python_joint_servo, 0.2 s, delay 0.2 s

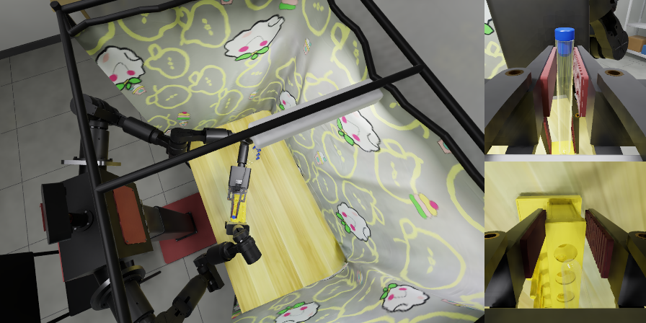R joints -62 106 113 -120 2 139 125, 370 -180 83, -3 16 -99, -90 43 10, 35. L joints -8 112 -49 37 -141 103 116, 384 -148 240, -51 -85 -11, -86 52 0, 14. Camera 393 -221 1227, 12 28 -95, 92 -39 0
right.servo_j([-1.078, 1.856, 1.980, -2.096, 0.031, 2.431, 2.187])
right.gripper.move(0.035)
left.servo_j([-0.143, 1.958, -0.852, 0.641, -2.458, 1.802, 2.018])
left.gripper.move(0.014)

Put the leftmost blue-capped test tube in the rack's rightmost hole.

right.gripper.move(0.030)
left.servo_j([-0.118, 1.956, -0.851, 0.628, -2.461, 1.793, 2.034])
left.gripper.move(0.007)
